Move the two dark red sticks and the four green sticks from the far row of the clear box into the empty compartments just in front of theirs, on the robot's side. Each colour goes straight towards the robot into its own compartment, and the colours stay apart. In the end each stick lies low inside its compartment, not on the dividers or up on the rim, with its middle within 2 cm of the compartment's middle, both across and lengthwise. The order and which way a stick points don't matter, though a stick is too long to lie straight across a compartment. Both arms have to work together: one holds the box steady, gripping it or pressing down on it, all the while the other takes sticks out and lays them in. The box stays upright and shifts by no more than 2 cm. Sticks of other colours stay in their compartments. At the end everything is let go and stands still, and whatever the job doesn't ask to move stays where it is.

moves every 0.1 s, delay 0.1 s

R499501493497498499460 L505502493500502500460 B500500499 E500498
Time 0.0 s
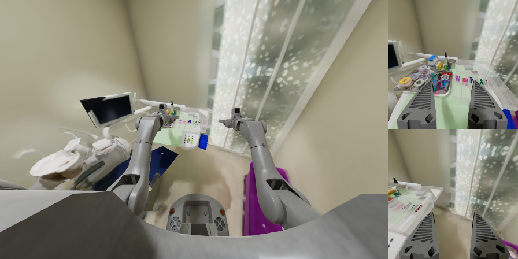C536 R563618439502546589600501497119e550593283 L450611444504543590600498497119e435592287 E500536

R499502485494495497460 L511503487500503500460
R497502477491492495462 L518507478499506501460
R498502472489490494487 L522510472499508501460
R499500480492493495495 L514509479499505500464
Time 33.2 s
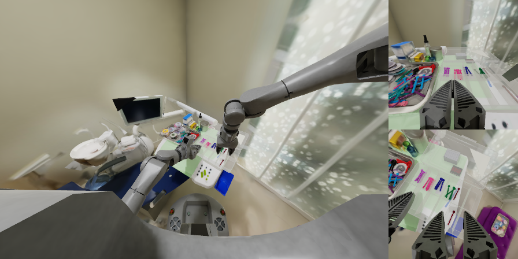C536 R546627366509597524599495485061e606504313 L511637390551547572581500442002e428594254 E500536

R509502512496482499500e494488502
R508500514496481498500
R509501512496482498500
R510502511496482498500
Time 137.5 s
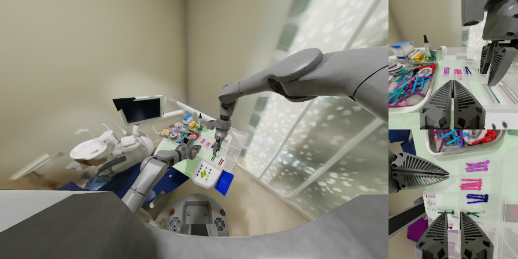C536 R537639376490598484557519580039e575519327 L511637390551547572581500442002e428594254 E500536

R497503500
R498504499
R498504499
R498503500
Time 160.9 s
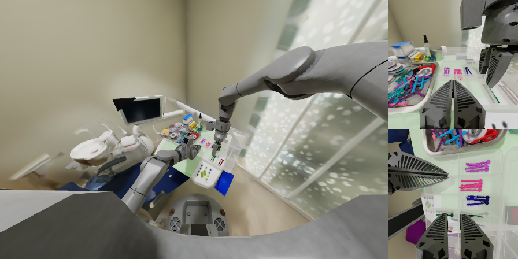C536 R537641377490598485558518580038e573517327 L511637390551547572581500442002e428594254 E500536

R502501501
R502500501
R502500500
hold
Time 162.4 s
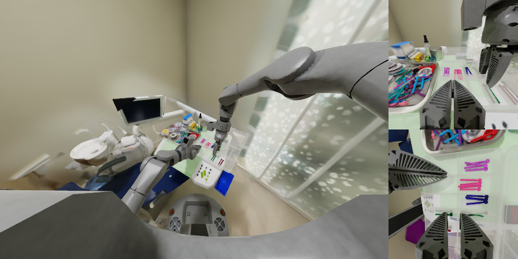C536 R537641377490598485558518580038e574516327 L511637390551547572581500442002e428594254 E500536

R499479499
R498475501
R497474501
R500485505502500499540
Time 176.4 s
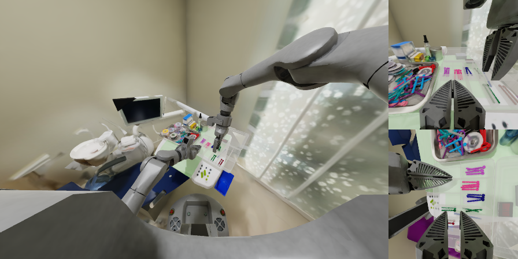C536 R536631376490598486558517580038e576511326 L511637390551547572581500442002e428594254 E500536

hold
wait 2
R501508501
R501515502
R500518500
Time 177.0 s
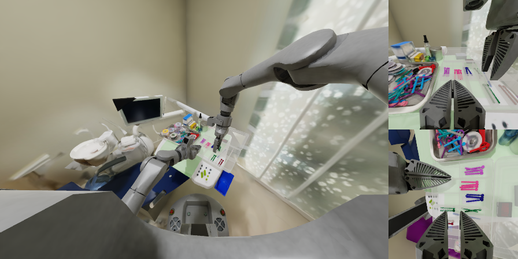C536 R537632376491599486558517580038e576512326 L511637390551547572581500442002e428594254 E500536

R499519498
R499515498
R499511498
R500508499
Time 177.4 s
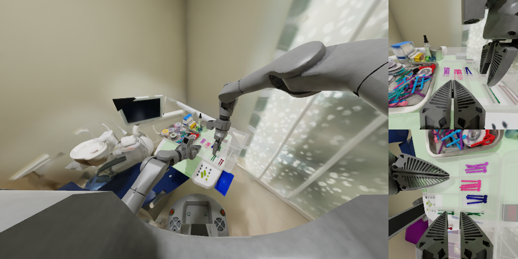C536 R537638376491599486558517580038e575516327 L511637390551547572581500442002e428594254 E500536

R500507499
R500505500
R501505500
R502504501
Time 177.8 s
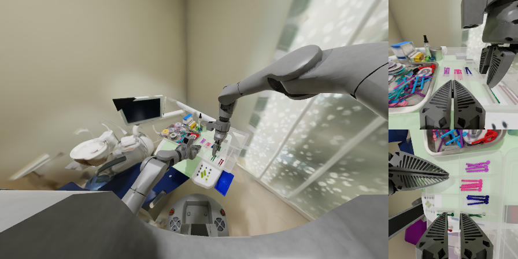C536 R536640376490599486558517580038e575517327 L511637390551547572581500442002e428594254 E500536

R503503501
R505502502
R507502503
R507502503
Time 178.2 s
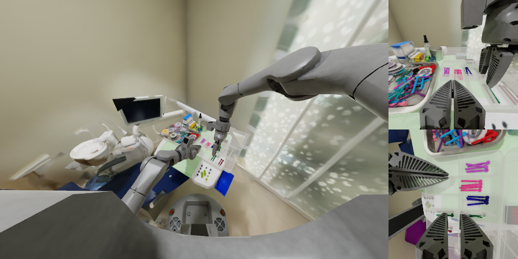C536 R537641377490599486558517580038e575518327 L511637390551547572581500442002e428594254 E500536

R505502501
R504502500
R503502500
R503501499
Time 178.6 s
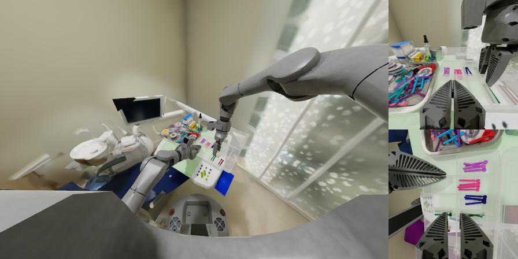C536 R538641377490599486558517580038e575518327 L511637390551547572581500442002e428594254 E500536

hold
R501497499
R499494499
R499485500
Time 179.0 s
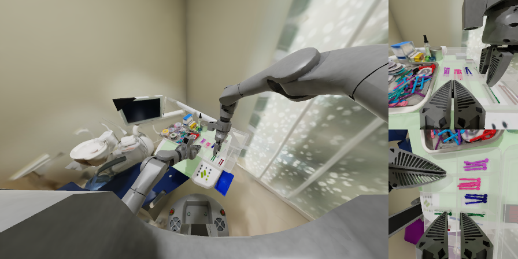C536 R538641377491599486557517580038e575518327 L511637390551547572581500442002e428594254 E500536

R498478500
R497476500
R497477500e505490499
R501484508502502500524e504495499
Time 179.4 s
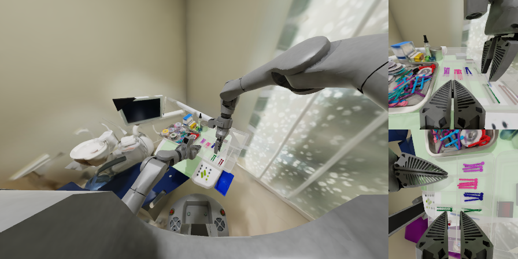C536 R539634377491599486557516580038e576513326 L511637390551547572581500442002e428594254 E500536

R509492515504503497524
R510496517505502496512
R507498516505502497500
R505498513504502498500
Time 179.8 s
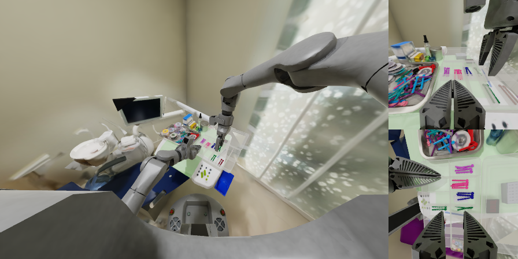C536 R543632382496600492560509580061e577513326 L511637390551547572581500442002e428594254 E500536

R503498510503502499500
R501498508503502499500
R499498505
R498500502501501500500
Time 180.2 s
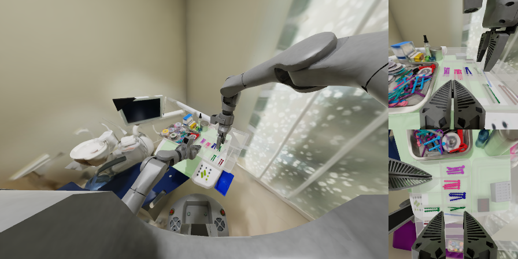C536 R546632387499600497562503579061e577513326 L511637390551547572581500442002e428594254 E500536

R499500503
R499501503501501500500
R500502504501501499500
R499502502
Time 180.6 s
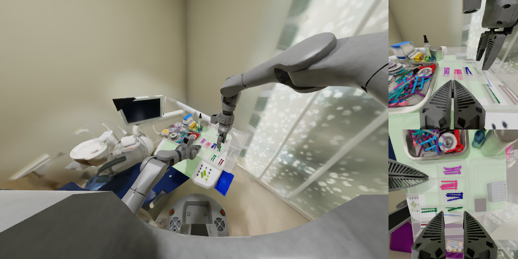C536 R547632389500600499562500578061e577513326 L511637390551547572581500442002e428594254 E500536

R497501500
R498500499
hold
hold
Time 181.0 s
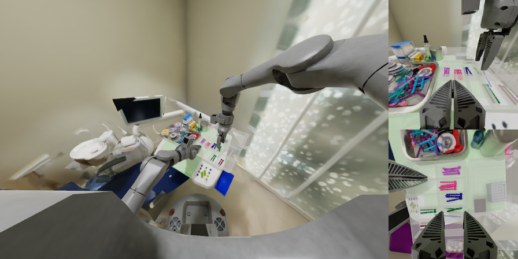C536 R547633389500600499563500578061e576514326 L511637390551547572581500442002e428594254 E500536

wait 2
R499507499502499499500
R499514499504498498500
R495518496
R495517497
R495513498
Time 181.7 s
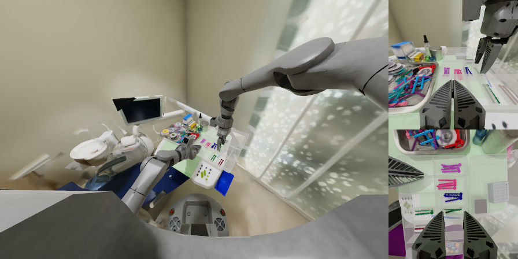C536 R548638389503600503561496579061e577515326 L511637390551547572581500442002e428594254 E500536

R495510500
R496507500
R497505500
R497502500
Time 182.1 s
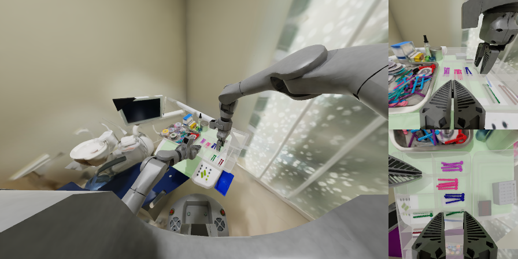C536 R547641389502600503561496579061e577518326 L511637390551547572581500442002e428594254 E500536

R498501501
R498501500
R497501500
R497500500500500500495
R498500500500500501495
R499500500500500501492
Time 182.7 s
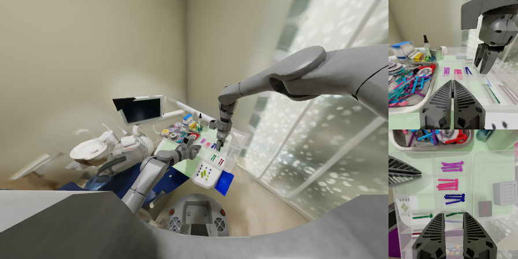C536 R547642389502600503561496579057e576518326 L511637390551547572581500442002e428594254 E500536

R499500500500500500492
R499500500500500500492
R499500500499500500495
R499500500499500500506
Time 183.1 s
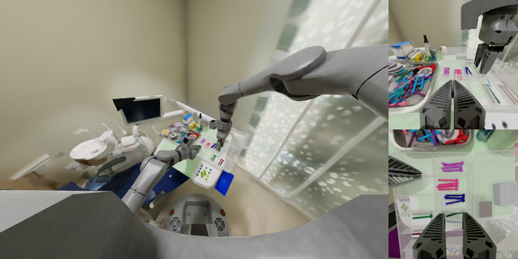C536 R546642389502600503561497579055e577518326 L511637390551547572581500442002e428594254 E500536

R502497500
R503494500
R503487500
R502481501
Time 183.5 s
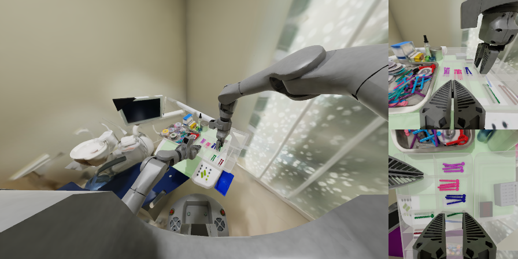C536 R546641389502600502561497579055e576517326 L511637390551547572581500442002e428594254 E500536

R501478501
R500477501
R499485501
R498493501
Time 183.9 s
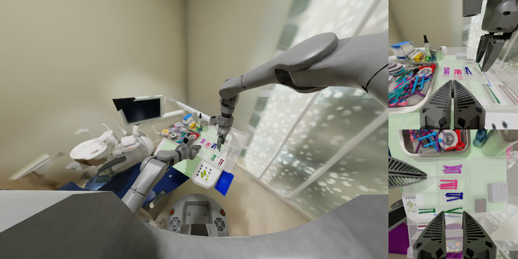C536 R547634389503600502561497579055e577513326 L511637390551547572581500442002e428594254 E500536

R498497500
R498497500
R498497500
R498498500
R498499500
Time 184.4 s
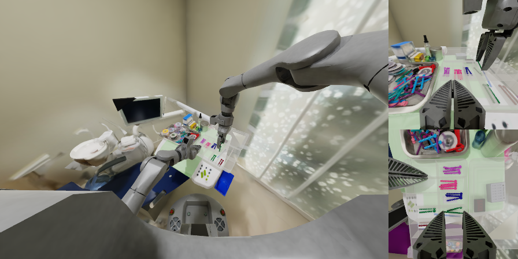C536 R547633389503600502561497579055e578512326 L511637390551547572581500442002e428594254 E500536

R499499501
hold
hold
hold
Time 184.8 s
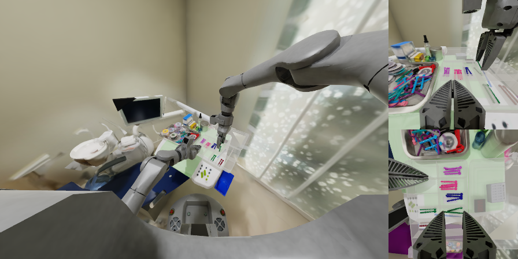C536 R547633389502600502561497579055e578512326 L511637390551547572581500442002e428594254 E500536

hold
R497498491
R493497482
R489497473499499501500
R487498469
R491499476499499501500
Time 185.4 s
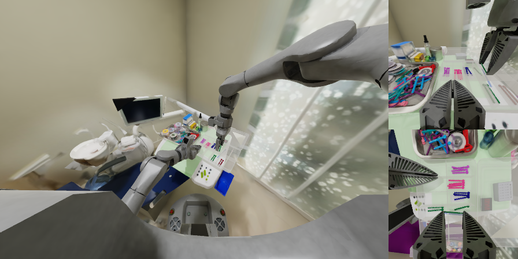C536 R543632381501600502561498579055e581509325 L511637390551547572581500442002e428594254 E500536

R492500476
R488502471499498501500
R491502479
R494505488
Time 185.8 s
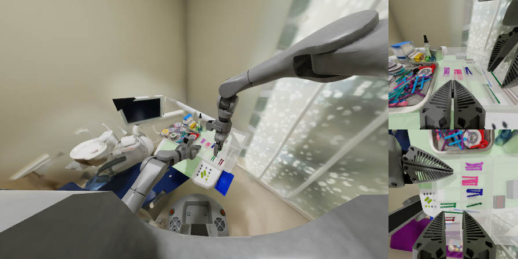C536 R539632370501600500559500581055e584507324 L511637390551547572581500442002e428594254 E500536

R494509490
R495515491
R497520494
R498520495
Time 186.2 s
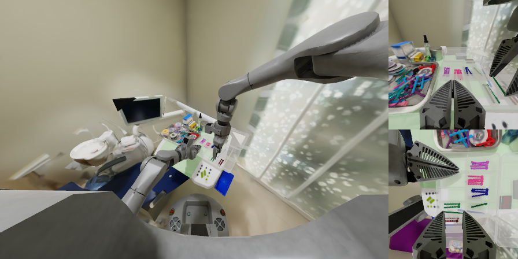C536 R537635368500600501559499581055e585508324 L511637390551547572581500442002e428594254 E500536

R501518497
R503514498
R503510500
R503507500500500499514
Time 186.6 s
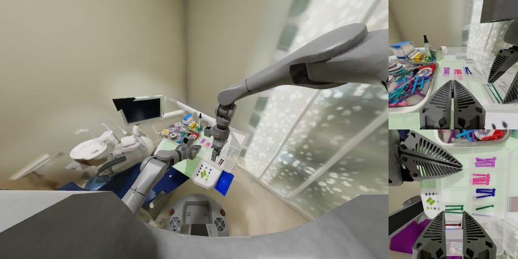C536 R536640367499600500559500581055e585511324 L511637390551547572581500442002e428594254 E500536

R503505500500500499506
R503504499
R503504498
R503504498
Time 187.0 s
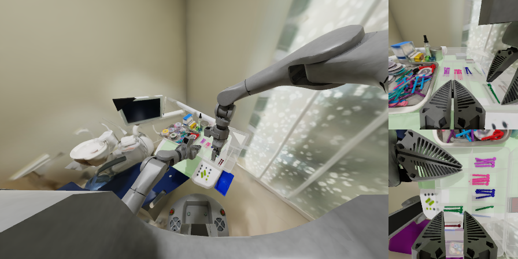C536 R536640367500600501559500581061e584511325 L511637390551547572581500442002e428594254 E500536

R503504498
R502503499
R501494499
R500486500
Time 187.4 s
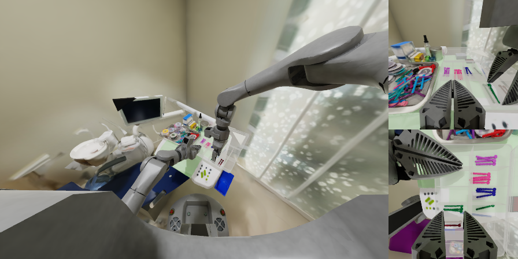C536 R536641367500600500559500581061e584511325 L511637390551547572581500442002e428594254 E500536

R500479501
R499476501
R500480508500500501540
R502485515499500501540
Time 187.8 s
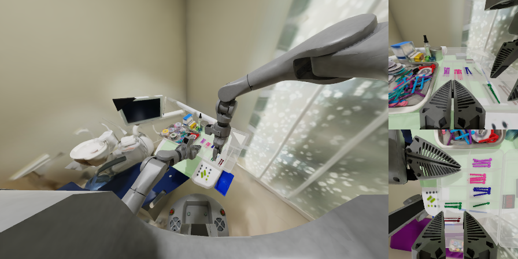C536 R537635366501600500559500581070e585508324 L511637390551547572581500442002e428594254 E500536

R506491525499500501540
R507496526499500501523
R507500517499500501511
R505502513
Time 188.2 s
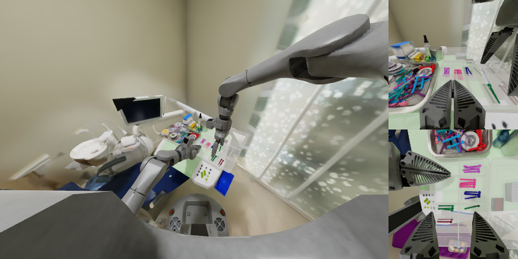C536 R539632375499600498559502581118e582508325 L511637390551547572581500442002e428594254 E500536

R504502513
R504502512
R503502510499500501500
R502502508
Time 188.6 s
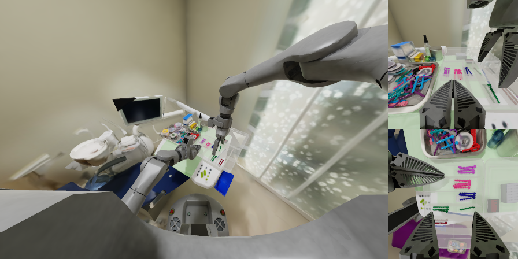C536 R541632380498600497559503581119e581510325 L511637390551547572581500442002e428594254 E500536

R501502506
R502501505
R503501506
R502501507
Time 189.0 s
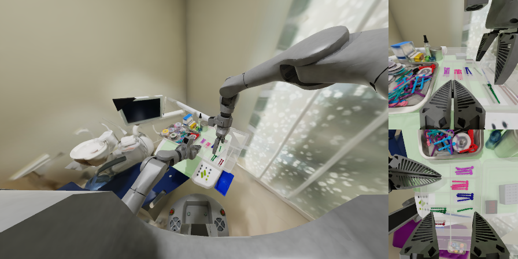C536 R542633382497600497559504581119e579511326 L511637390551547572581500442002e428594254 E500536

R501501505
R501500503
hold
hold
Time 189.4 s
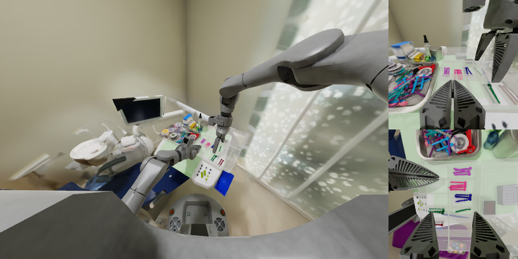C536 R542633383497600497559504581119e578512326 L511637390551547572581500442002e428594254 E500536

hold
R501507501499500500500
R501514501
R500519500
R500520500
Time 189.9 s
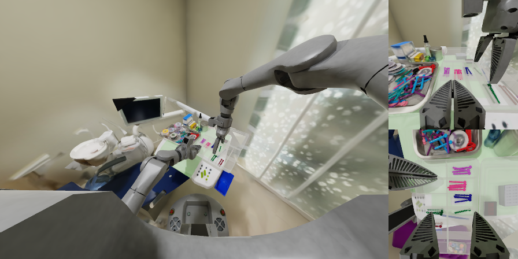C536 R542636384497600496559505581119e577514326 L511637390551547572581500442002e428594254 E500536

R500516500
R500512500
R500507501
R501505501
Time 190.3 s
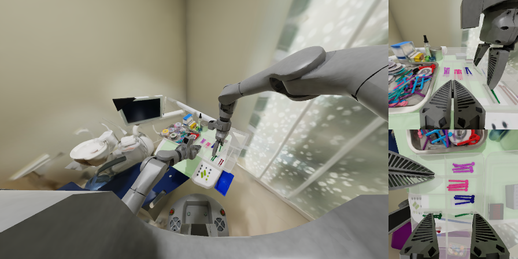C536 R542642384497600496559505581119e576519326 L511637390551547572581500442002e428594254 E500536

R500503500
hold
R499501498
R498500497
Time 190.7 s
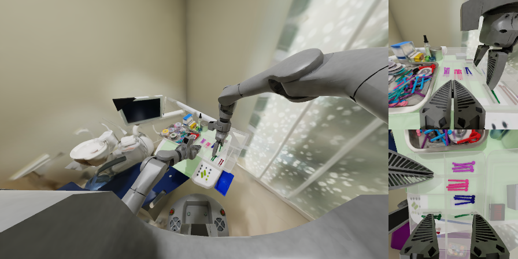C536 R542643384498600496559505581119e576519326 L511637390551547572581500442002e428594254 E500536

R496500495
R494498495
R494498495
R494498495
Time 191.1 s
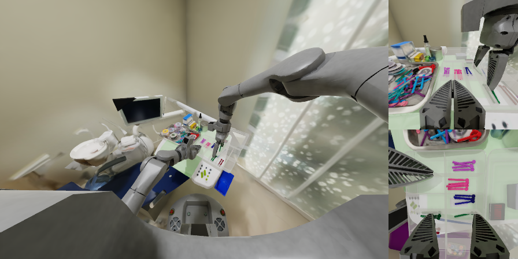C536 R543643384499600497559503581119e576519326 L511637390551547572581500442002e428594254 E500536

R495498496
R495498496
R496495497
R497492499
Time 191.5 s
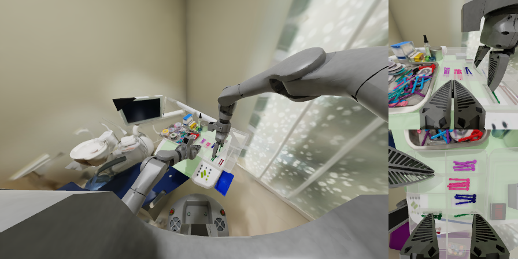C536 R542643383498600497559504581119e577519326 L511637390551547572581500442002e428594254 E500536

R498484501
R500478502
R500476502
R499476502e504490499
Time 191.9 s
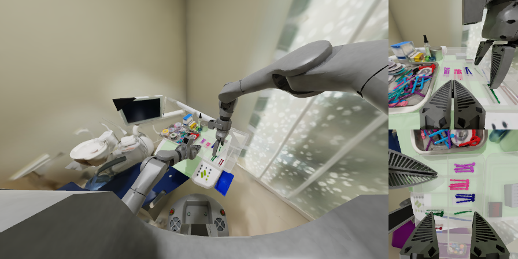C536 R542638383498600496559505581119e577516326 L511637390551547572581500442002e428594254 E500536

R501482505500499501460e504494499
R507490507501499500460
R508495511502499499463
R507497511502499498487
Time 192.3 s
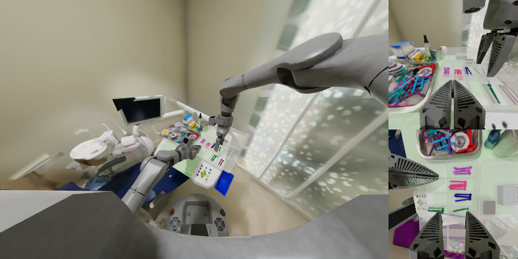C536 R543633384498600496558505581071e579513326 L511637390551547572581500442002e428594254 E500536

R505497509502499499494
R504498506
R504498505502499499500
R504499506
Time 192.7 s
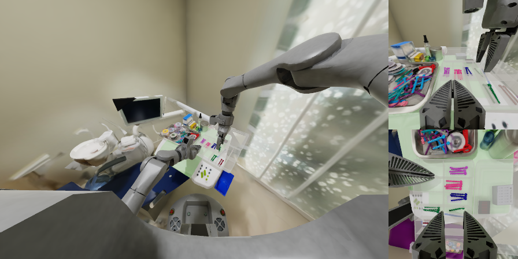C536 R546633387499600498557502582060e578513326 L511637390551547572581500442002e428594254 E500536

R503500506
R503500506501499500500
R502501502
hold
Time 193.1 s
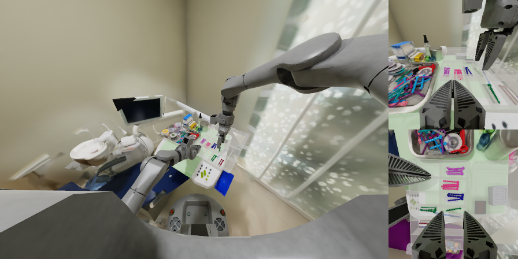C536 R547633389500600500556500583060e579513326 L511637390551547572581500442002e428594254 E500536

hold
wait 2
R501507501500498499500
R501514501500496499500
R498519499
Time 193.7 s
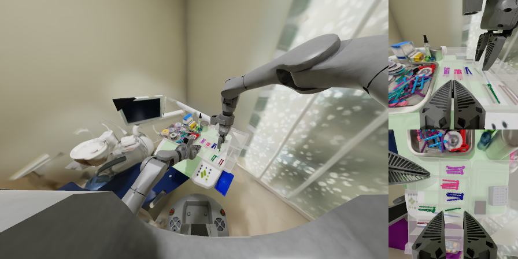C536 R547634389501600500554499584060e578514326 L511637390551547572581500442002e428594254 E500536

R498521498
R499516499
R500511499
R500507500
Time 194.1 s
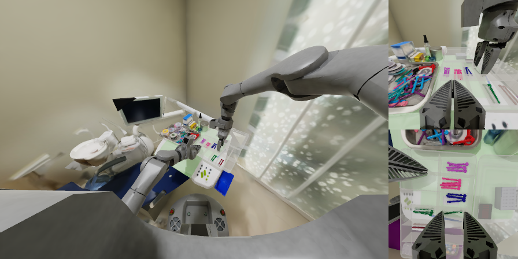C536 R547641389501600500553500585060e577518326 L511637390551547572581500442002e428594254 E500536

R500505500
R500503500
R500502500
hold
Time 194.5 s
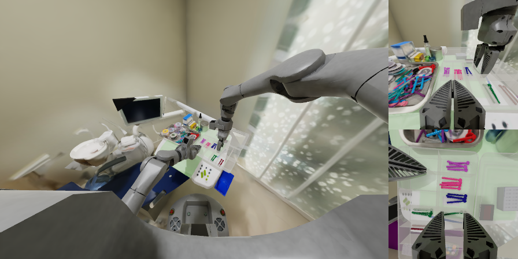C536 R547642389501600500553500585060e577520326 L511637390551547572581500442002e428594254 E500536

hold
R500500500500500500495
R500500500500500500495
R500500500500500500492
R500500500500500500492
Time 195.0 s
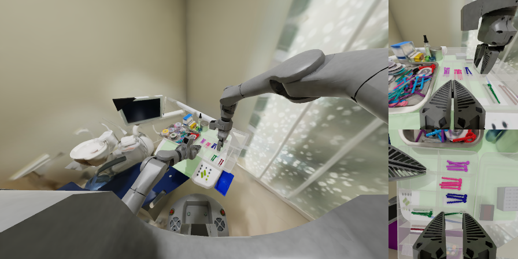C536 R547642389501600500553500585055e577520326 L511637390551547572581500442002e428594254 E500536

R500500500500500500492
R500500500500500500495
R500500500500500500495
R500497500500500500506
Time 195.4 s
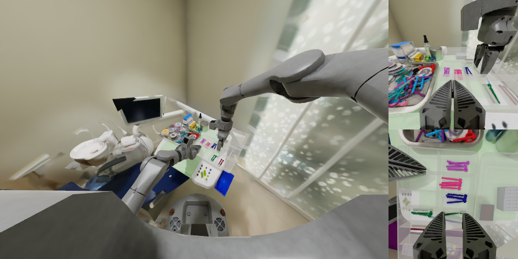C536 R547642389501600500553500585054e577520326 L511637390551547572581500442002e428594254 E500536

R500493500
R500485500
R500478501
R500476501
